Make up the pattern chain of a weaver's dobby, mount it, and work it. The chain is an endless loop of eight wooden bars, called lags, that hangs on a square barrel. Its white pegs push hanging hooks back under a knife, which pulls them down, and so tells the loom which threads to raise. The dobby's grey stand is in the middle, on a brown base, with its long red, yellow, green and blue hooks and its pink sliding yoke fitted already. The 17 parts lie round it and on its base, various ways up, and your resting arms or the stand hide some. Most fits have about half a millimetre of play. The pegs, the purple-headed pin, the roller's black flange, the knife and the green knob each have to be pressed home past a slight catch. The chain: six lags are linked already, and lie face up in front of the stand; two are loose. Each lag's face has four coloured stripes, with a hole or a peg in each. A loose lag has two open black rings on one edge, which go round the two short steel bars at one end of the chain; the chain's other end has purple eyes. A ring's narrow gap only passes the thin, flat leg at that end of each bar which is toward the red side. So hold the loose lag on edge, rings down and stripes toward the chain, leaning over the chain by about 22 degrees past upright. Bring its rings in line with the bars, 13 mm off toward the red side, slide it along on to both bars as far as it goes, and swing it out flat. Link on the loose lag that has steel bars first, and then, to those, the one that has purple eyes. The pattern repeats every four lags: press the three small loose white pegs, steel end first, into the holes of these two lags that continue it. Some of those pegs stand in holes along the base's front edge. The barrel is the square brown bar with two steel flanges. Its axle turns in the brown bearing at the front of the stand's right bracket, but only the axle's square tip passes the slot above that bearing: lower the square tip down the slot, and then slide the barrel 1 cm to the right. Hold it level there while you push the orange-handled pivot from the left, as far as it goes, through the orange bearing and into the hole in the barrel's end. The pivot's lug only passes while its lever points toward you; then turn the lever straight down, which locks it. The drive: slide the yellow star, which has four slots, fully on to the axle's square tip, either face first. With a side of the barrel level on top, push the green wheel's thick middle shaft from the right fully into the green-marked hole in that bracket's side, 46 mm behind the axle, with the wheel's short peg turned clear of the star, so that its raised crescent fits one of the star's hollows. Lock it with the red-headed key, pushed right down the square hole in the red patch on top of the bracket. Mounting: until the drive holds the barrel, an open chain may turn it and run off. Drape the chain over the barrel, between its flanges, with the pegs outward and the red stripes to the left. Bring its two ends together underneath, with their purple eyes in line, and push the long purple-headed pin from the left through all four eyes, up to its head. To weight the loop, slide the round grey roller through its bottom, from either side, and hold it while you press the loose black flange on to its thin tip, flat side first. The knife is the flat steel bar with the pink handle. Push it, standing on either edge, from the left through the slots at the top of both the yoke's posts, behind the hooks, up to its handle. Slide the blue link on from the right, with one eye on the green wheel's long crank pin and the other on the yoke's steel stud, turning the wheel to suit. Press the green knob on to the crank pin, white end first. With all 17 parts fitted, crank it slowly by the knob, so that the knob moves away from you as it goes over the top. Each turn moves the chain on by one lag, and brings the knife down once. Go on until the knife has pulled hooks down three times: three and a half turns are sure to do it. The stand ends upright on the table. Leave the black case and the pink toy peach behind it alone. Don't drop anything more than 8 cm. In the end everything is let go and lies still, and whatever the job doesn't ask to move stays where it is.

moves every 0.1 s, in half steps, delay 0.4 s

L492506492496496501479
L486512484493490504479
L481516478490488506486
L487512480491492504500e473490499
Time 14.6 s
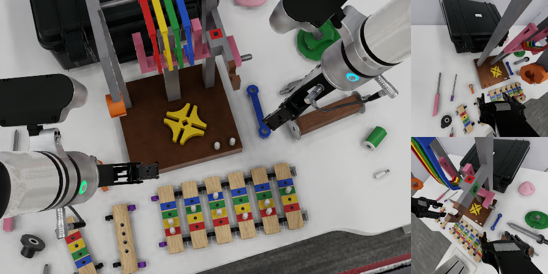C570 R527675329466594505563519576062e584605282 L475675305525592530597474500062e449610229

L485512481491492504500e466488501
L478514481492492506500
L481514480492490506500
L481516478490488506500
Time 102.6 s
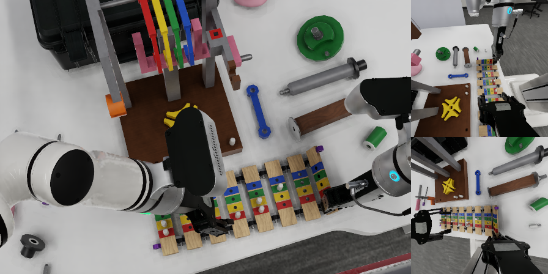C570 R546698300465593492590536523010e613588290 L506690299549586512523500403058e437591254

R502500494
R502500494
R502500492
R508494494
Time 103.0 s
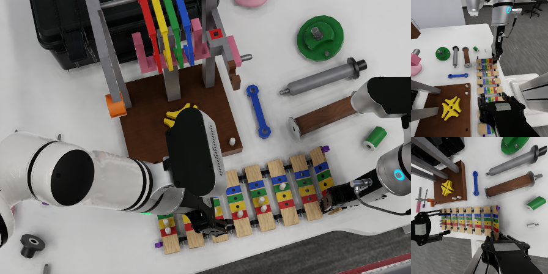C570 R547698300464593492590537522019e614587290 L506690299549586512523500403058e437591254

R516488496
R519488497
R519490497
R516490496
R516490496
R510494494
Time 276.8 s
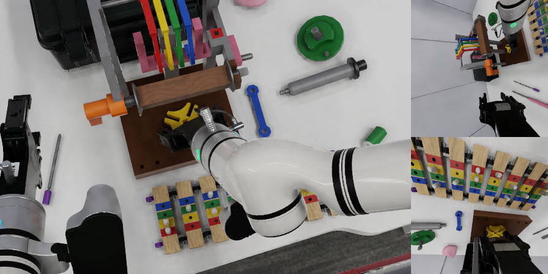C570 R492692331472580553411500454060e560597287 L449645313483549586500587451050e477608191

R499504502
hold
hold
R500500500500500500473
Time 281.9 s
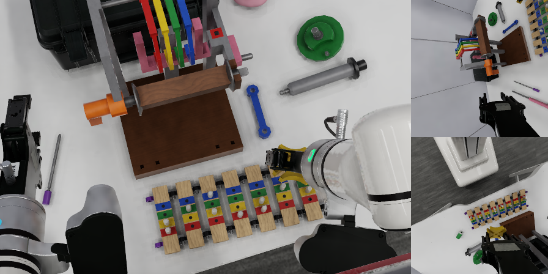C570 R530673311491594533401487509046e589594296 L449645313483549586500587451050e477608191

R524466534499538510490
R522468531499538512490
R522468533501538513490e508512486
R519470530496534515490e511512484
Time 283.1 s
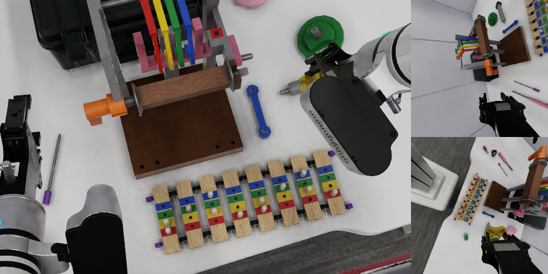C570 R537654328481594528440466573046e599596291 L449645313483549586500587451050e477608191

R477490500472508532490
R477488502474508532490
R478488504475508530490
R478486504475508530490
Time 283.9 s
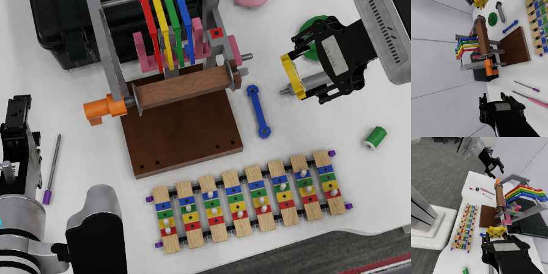C570 R528649329443582499461474588045e603596288 L449645313483549586500587451050e477608191

R483490501487504515490
R485492500491502510490
R488494499493502509490
R488494499493500509490
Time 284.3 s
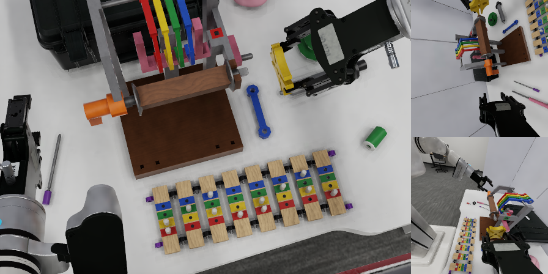C570 R523646330426567489470482594045e601596289 L449645313483549586500587451050e477608191

R490498499496500505490
R490498499
R490498497
R494500498
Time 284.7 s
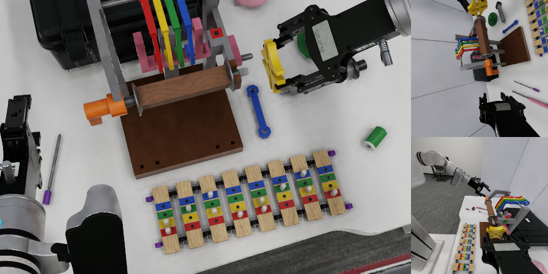C570 R521645330422561487473486595045e599596290 L449645313483549586500587451050e477608191

R494502498
R494502498
R494500498
R494500498
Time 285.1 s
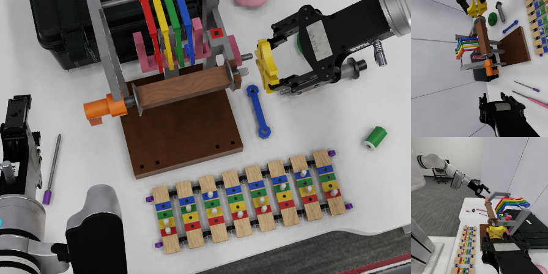C570 R519644330421559486473487595045e598596290 L449645313483549586500587451050e477608191

R494500498
R494502498
R494502500
R494500498
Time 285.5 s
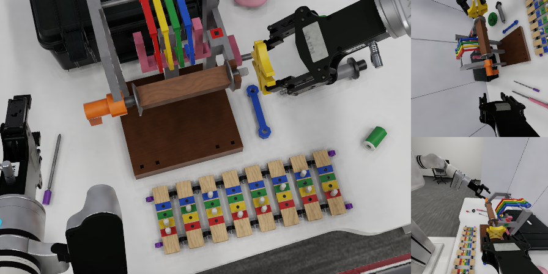C570 R518644329421559486473487595045e598597290 L449645313483549586500587451050e477608191

R494500498
R494500498
hold
hold
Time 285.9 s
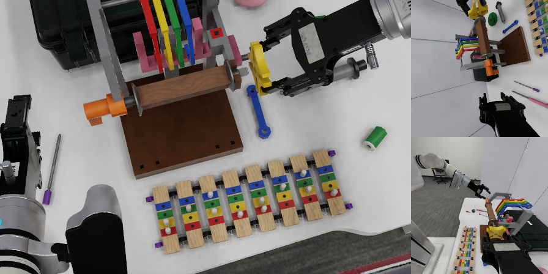C570 R517644329421559486473487595045e597597290 L449645313483549586500587451050e477608191

hold
hold
R499500502508500502490
R499500502515500506490
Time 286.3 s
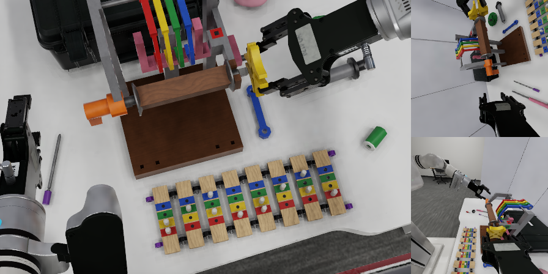C570 R516644329421559486473487595045e597597289 L449645313483549586500587451050e477608191

R500504500515500506490
R502504501512500503490
R502502501506500502490
R502502501
R498500499
R496500499
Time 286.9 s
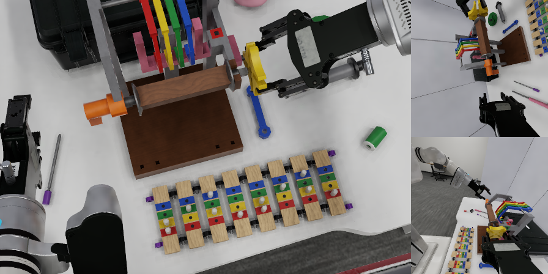C570 R515644329419558491473477594045e598599287 L449645313483549586500587451050e477608191

hold
hold
R501502498
R498500499
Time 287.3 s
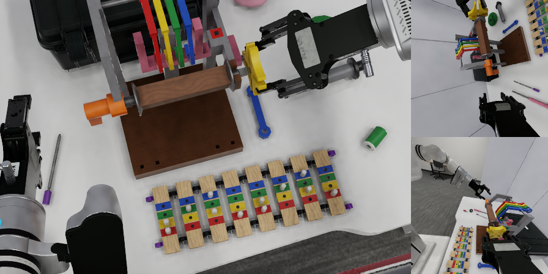C570 R515644329419557492473476593045e598600286 L449645313483549586500587451050e477608191

hold
R498500501
hold
R498502499
hold
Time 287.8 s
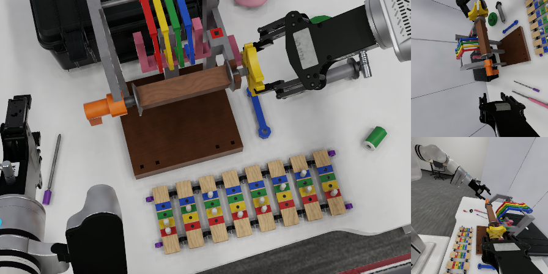C570 R515644329419557492474476593045e598600285 L449645313483549586500587451050e477608191

R499502498
R499500498
R498498499
hold
R498500501
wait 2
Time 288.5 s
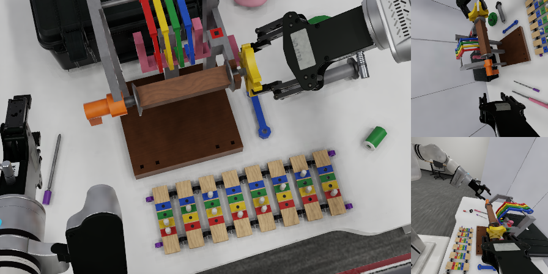C570 R514644329419558492473476593045e598600285 L449645313483549586500587451050e477608191

R498502499
R496502499
R494500498
R494500498
R494500498
R494500498
R494500498
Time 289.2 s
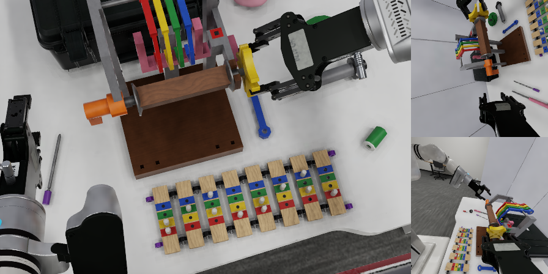C570 R513644329418557492474476593045e597601285 L449645313483549586500587451050e477608191

R494500498
R494498498
R494496498
R496496499
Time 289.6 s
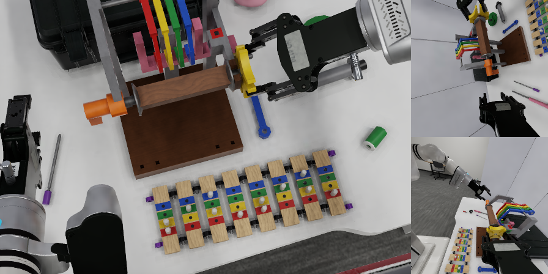C570 R512644328418557492474476593045e597601285 L449645313483549586500587451050e477608191

R496496499
R494496498
R494496498
R496496499
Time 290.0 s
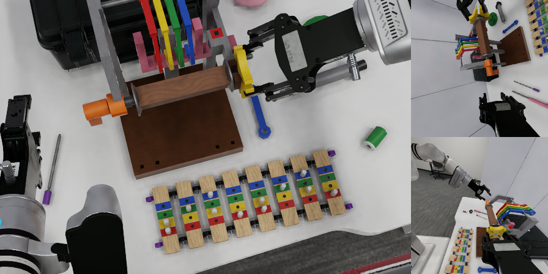C570 R512644328419558492474476593045e597601285 L449645313483549586500587451050e477608191

R496496499
R494496498
R494496498
R496496499
R496496499
R494496498
R498498499494500498490
R502500501488500497490
R500500500483500495490
R500500500477500493490
R500500500477498493490
R500500500479498494490
R500500500488500497514
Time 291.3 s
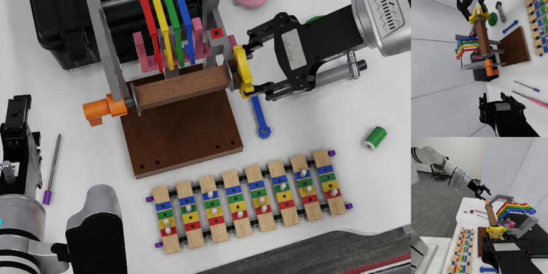C570 R512644328420559489474482595045e596599288 L449645313483549586500587451050e477608191

R500500500496500499509
R500500500500500500506
hold
hold
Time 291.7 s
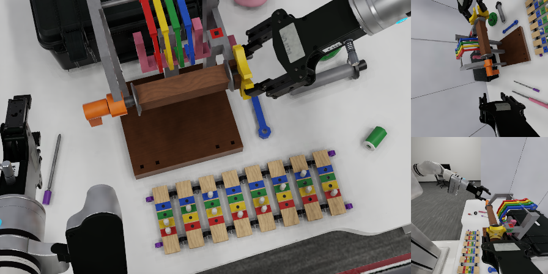C570 R512644328422559480473497596046e593594294 L449645313483549586500587451050e477608191

hold
hold
hold
R529482502
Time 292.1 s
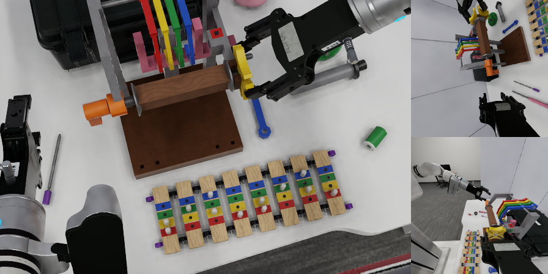C570 R512644328422559479473498596054e593594295 L449645313483549586500587451050e477608191

R553464504
R553472513513492499474
R538490513525484499474
R520502512531480500483
R514508510533480501500
R510512509533480501500
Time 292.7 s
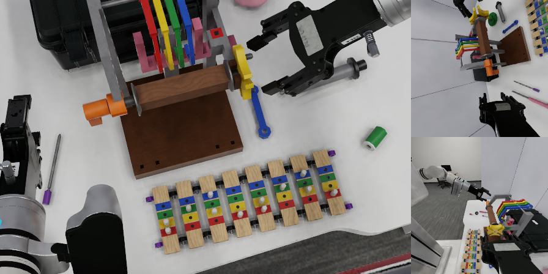C570 R517640328423560479471496596050e596593295 L449645313483549586500587451050e477608191

R507512510533480501500
R507512510533480501500
R507512510533480501500
R510512509532478499500
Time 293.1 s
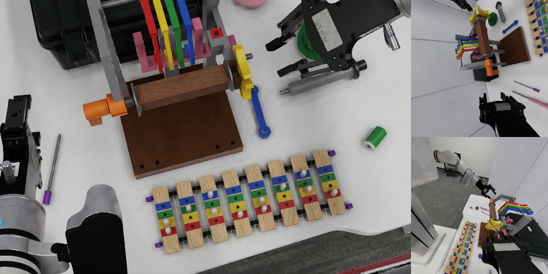C570 R521640330425563482458475587029e598592295 L449645313483549586500587451050e477608191

R507512510532478499500
R507512510532478499500
R507512510530478498500
R507512510530476498500
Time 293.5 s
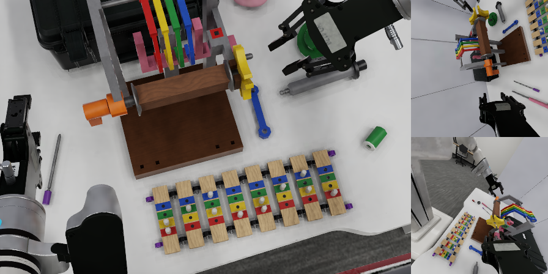C570 R522643332427567486446455571029e599593294 L449645313483549586500587451050e477608191

R507510512532476499500
R507510510532478499500
R509512511530478496500
R510514509530476496500
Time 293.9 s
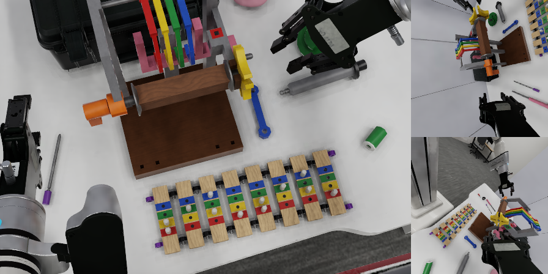C570 R524645334430570489435442549029e600593293 L449645313483549586500587451050e477608191

R507510510530476496500
R507512510530476496500
R507512510530474496500
R509512511528474496500
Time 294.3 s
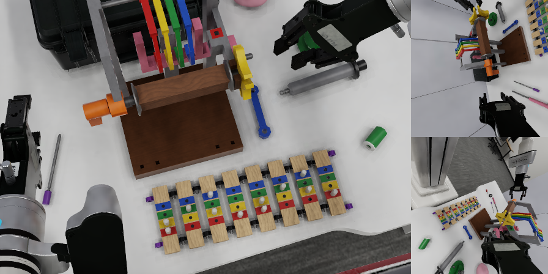C570 R525647336432573493427435522029e601593293 L449645313483549586500587451050e477608191

R509510511528476496500
R509510511529476494500
R507512510529474494500
R507512512529474494500
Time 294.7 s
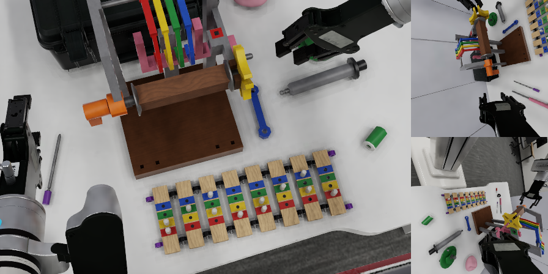C570 R526649337435576497424435493029e602593292 L449645313483549586500587451050e477608191

R509510511526476495500
R507506506516486496500
R507506506514486496500e495504496
R506508508518482495500
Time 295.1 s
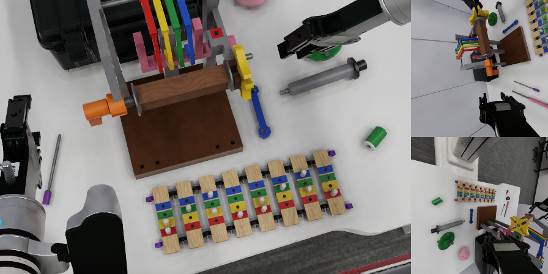C570 R527652339438579501426442465029e602593292 L449645313483549586500587451050e477608191

R503508505516484496500
R501506504516484496500
R505506505514484496500
R505506505514486496500
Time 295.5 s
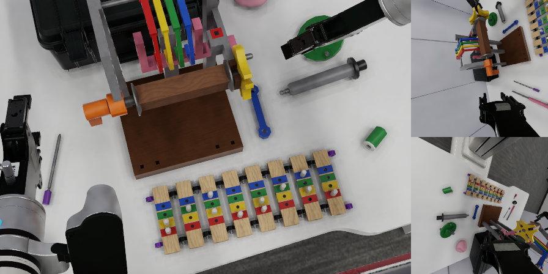C570 R528653341441580504430451448029e603594291 L449645313483549586500587451050e477608191

R504504507512488495500
R503504505511488497500
R505504505511488497500
R505504505512488495500
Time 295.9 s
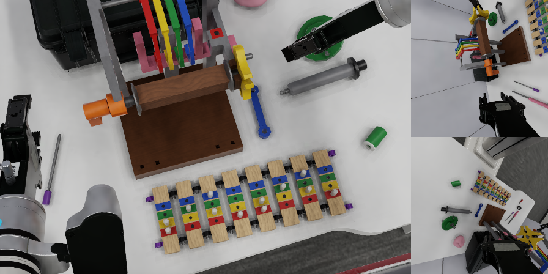C570 R529654341442581505436459435029e602594291 L449645313483549586500587451050e477608191

R507506506512488495500
R504504507511490497500
R505504505509490496500
R505504505509488496500
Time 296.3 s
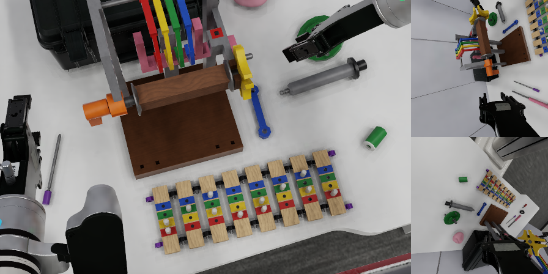C570 R529655342444582507441466427029e603594291 L449645313483549586500587451050e477608191

R505504505511488497500
R502504507511490497500
R505504505510490494500
R503502503507494498500
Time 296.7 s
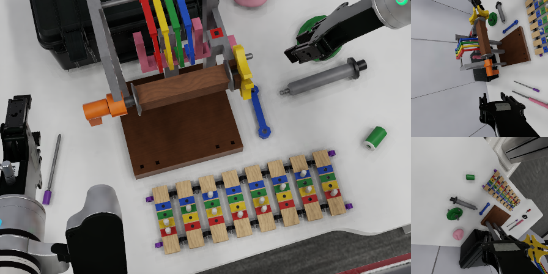C570 R530656343445583508447473420029e603593291 L449645313483549586500587451050e477608191

hold
hold
hold
R503506505510488494500
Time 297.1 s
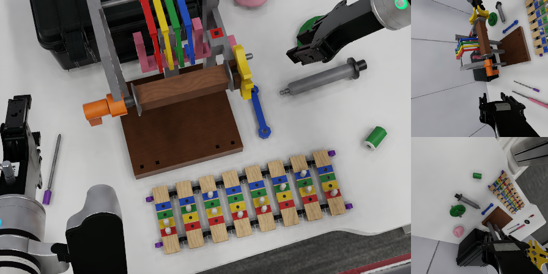C570 R530657343447584510452480414029e603593291 L449645313483549586500587451050e477608191

R506510508519476491500
R507510510524470490500
R507508512524470490500
R507508512524472488500
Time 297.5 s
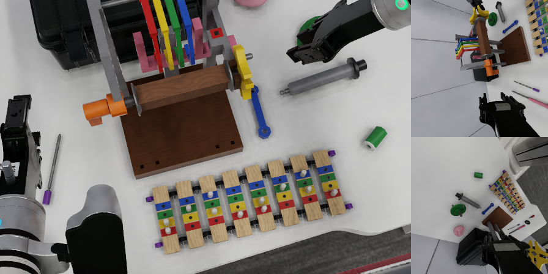C570 R530657344447584511454482413029e604593291 L449645313483549586500587451050e477608191

R505508512524470488500
R505508512524470488500
R507510512522472488500
R505508512522470488500
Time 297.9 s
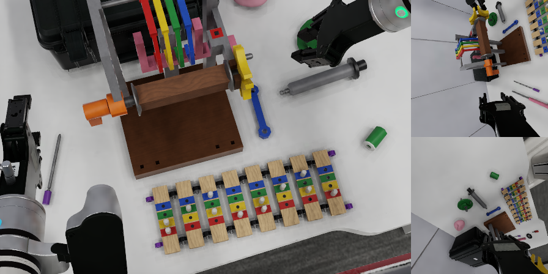C570 R532660345450586514473500404029e604593291 L449645313483549586500587451050e477608191

R505508512522470488500
R505508512522470488500
R507510510522470488500
R507508512521470485500
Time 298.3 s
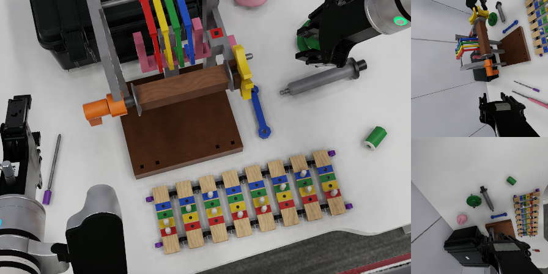C570 R533662347454587518495517402029e605592292 L449645313483549586500587451050e477608191

R507508512521470485500
R505508512521468485500
R507508512519468485500
R505508512519468485500
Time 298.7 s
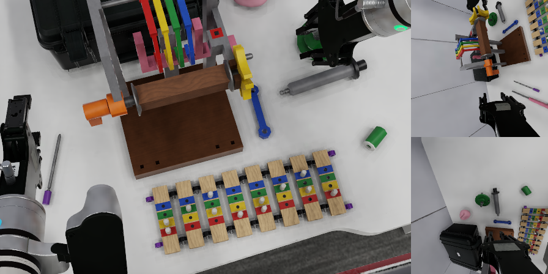C570 R534664349458588521519532407029e605591292 L449645313483549586500587451050e477608191

R506508514521470485500e494504500
R507510512519470485500e494504498
R504510507517470484500
R506510508517470484500
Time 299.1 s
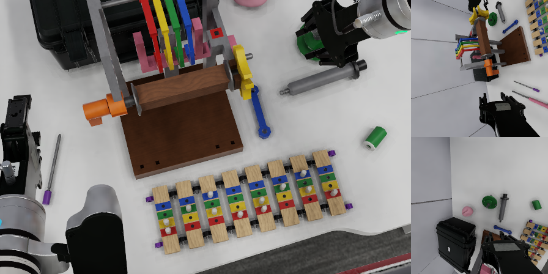C570 R535666350462589525544541420029e605590294 L449645313483549586500587451050e477608191

R505508512517468484500
R504508514518468482500
R504508514518468482500
R505508512516468482500
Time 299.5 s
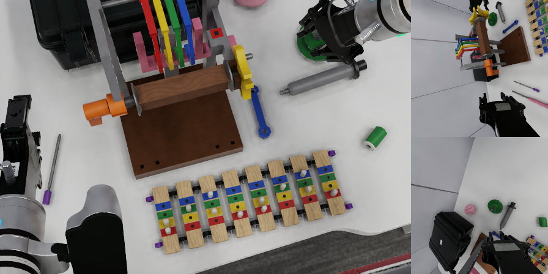C570 R537669352466590528565544438029e604590294 L449645313483549586500587451050e477608191

R509508513516470482500
R506506514516470482500
R506508514516468482500
R504508514516468482500
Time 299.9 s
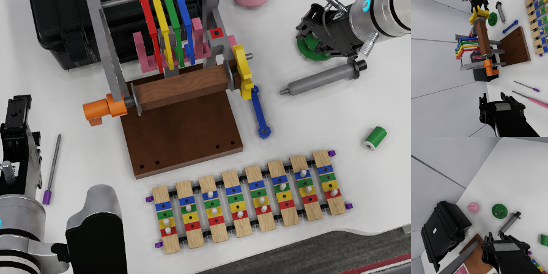C570 R537671354470590532583541461029e604589296 L449645313483549586500587451050e477608191

R506508514514470481500
R506508514514468479500
R506506514514468479500
R505508512512468479500
